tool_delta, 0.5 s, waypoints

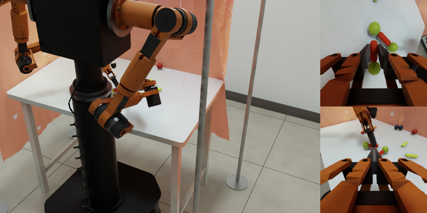R -154 955 1602, -35 53 77, 91 0 41, 0. L -208 1019 1723, 51 81 -29, 20 -44 -88, 17. Camera 1056, 0 55 84, 100 0 0

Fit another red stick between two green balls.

R500500500 L496517505495485535495
